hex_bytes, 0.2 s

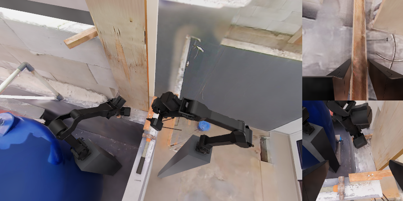R 7 689 320, -70 65 28, 36 -1 93, 86. L -225 952 450, 2 89 46, 100 1 -8, 18. Camera 975, 1 87 49, 100 -1 0

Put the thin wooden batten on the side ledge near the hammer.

8008008008008008000006F97EA6C4800800800FFF
